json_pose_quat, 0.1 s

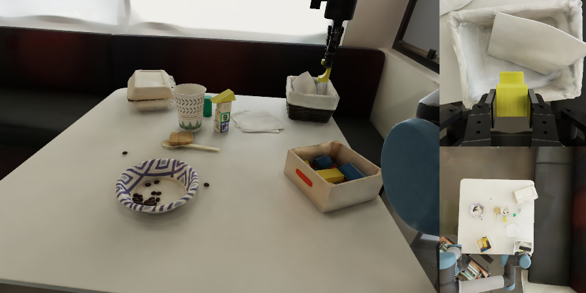R 385 -453 173, 0 0 -100, 27 -96 0, 27. Camera 226 386 355, 45 -72 -52, -84 -54 3
{"arm": {"position": [0.385, -0.453, 0.173], "rotation": [0.001, 0.991, 0.136, -0.002], "gripper": 0.027}}

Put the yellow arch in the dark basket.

{"arm": {"position": [0.383, -0.454, 0.159], "rotation": [0.000, 0.991, 0.136, -0.003], "gripper": 0.000}}
